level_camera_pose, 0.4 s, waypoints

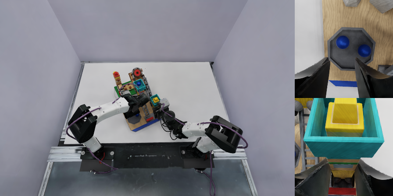R 70 855 438, -45 21 87, 89 -1 46, 31. L -101 874 403, -25 88 41, 87 2 49, 42. Camera 950, 1 86 51, 100 -1 0
R518714360455521587589499546031 L475718351475588541587502549042

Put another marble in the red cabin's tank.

R518714360455521587589499546017 L474730353474587541587502549042
